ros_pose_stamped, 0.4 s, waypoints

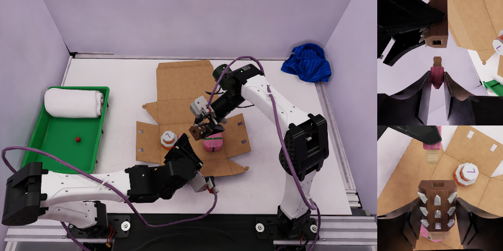R 269 -22 178, -37 72 -59, 83 54 13, 46. L 216 29 208, 82 -42 -39, -17 47 -86, 17. Camera -178 9 943, 52 1 -85, 1 -100 0
right_pose: {position: {x: 0.2691, y: -0.0218, z: 0.1782}, orientation: {x: -0.400, y: -0.796, z: -0.268, w: 0.366}}
right_gripper: {position: 0.0458}
left_pose: {position: {x: 0.2156, y: 0.0285, z: 0.2080}, orientation: {x: -0.304, y: 0.776, z: -0.414, w: 0.368}}
left_gripper: {position: 0.0175}

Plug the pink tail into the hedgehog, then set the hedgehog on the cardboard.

right_pose: {position: {x: 0.2682, y: -0.0221, z: 0.1781}, orientation: {x: -0.401, y: -0.795, z: -0.267, w: 0.368}}
right_gripper: {position: 0.0016}
left_pose: {position: {x: 0.2227, y: 0.0214, z: 0.2050}, orientation: {x: -0.303, y: 0.776, z: -0.414, w: 0.367}}
left_gripper: {position: 0.0000}
